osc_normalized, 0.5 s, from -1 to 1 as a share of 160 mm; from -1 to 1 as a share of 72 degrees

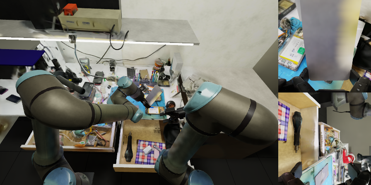R 393 -187 113, -7 92 -40, 3 40 92, 88. L 515 -92 113, 16 -50 -85, -88 -46 11, 81. Camera -79 -17 920, 65 -2 -76, 1 -100 3

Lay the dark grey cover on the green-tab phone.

[-0.002, 0.002, -0.001, 0.000, 0.000, 0.000, -1.00, 0.199, 0.047, -0.230, 0.438, 0.075, -0.188, 0.06]
